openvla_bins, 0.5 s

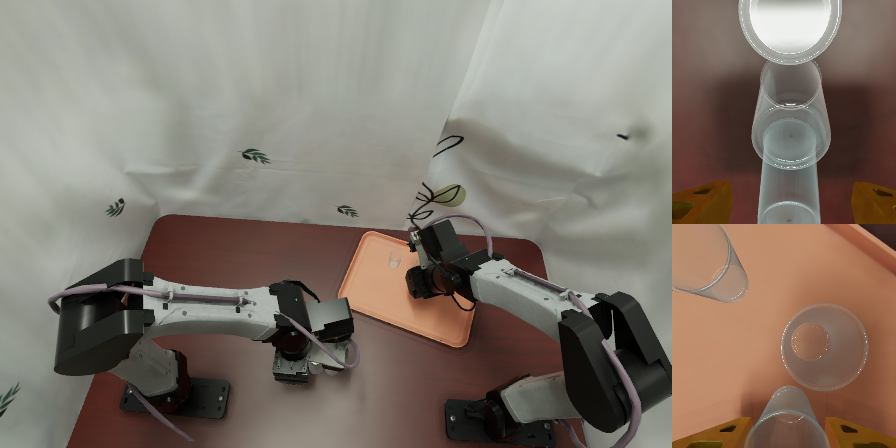R 192 125 902, -11 18 98, 96 -23 16, 30. L -77 265 806, -3 55 84, -8 83 -55, 51. Camera 871, 2 -55 -83

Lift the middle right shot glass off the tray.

124 92 91 138 119 134 78 139 105 99 131 149 114 141
